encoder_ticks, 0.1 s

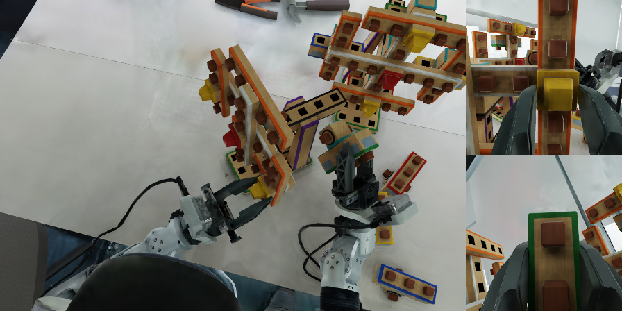R joints -16 -15 1 8 65 -27 46, 333 -159 223, 63 31 71, 68 -67 -31, 32. L joints -9 28 -39 -30 -21 -9 -2, 242 -37 189, 59 -72 35, -77 -63 0, 31. Camera 90 -33 687, 37 9 -92, 24 -97 0
1861,1880,2055,2141,2783,1744,2572,32,1941,2365,1603,1705,1809,1950,2024,31

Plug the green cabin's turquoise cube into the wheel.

1828,1877,2067,2167,2822,1775,2652,0,1941,2365,1603,1705,1809,1950,2024,0
